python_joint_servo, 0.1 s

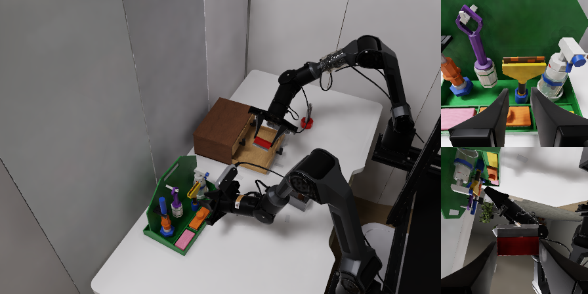R joints 16 118 -76 81 64 41, 368 1 195, 1 93 -36, -96 -9 -26, 52. L joints -15 119 -43 -13 -48 4, 463 220 92, 91 -7 -42, -7 -100 1, 27. Camera 95 842 1046, 32 -63 -71, -89 -45 0
right.servo_j([0.279, 2.052, -1.321, 1.410, 1.116, 0.708])
right.gripper.move(0.052)
left.servo_j([-0.266, 2.079, -0.752, -0.234, -0.834, 0.070])
left.gripper.move(0.027)

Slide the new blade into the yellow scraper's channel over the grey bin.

right.gripper.move(0.041)
left.servo_j([-0.295, 2.116, -0.743, -0.268, -0.878, 0.078])
